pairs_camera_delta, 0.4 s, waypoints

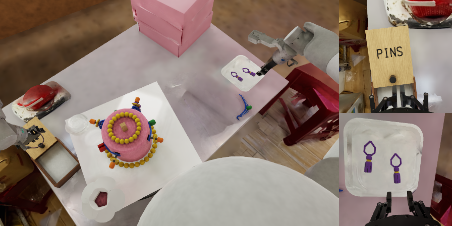R 402 -187 996, -11 18 98, 65 -73 20, 29. L -483 91 813, -21 18 96, 73 -63 27, 5. Camera 897, 0 -42 -91

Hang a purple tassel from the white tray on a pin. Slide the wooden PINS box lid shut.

R: position x=+0 y=-1 z=+0 rotation rx=+0.1 ry=-0.1 rz=+0.0 grip=-1 | L: position x=-17 y=+7 z=+17 rotation rx=-1.5 ry=-1.0 rz=-4.2 grip=-1
